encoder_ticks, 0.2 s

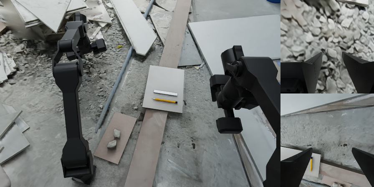R joints 15 86 75 -71 0 90, 275 -156 151, 13 3 -99, -96 -25 -13, 86. L joints 23 143 124 -49 0 -11, 526 449 19, 34 14 -93, 55 -83 8, 43. Camera -117 -5 716, 57 16 -81, 27 -96 0
2214,3026,2901,1235,2047,3074,86,2307,3680,3458,1491,2053,1919,43

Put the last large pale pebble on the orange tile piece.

2214,3026,2901,1235,2047,3074,86,2306,3714,3490,1485,2051,1933,41
